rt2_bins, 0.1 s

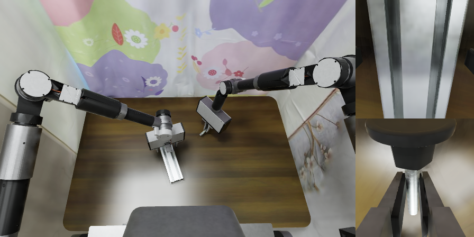R 502 -138 35, -9 11 -99, -78 -63 0, 9. L 412 53 33, -1 1 -100, -31 95 1, 81. Camera 85 6 904, 48 -1 -88, -1 -100 0

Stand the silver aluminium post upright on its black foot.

0 128 128 128 128 128 128 253 128 128 127 128 128 128 0
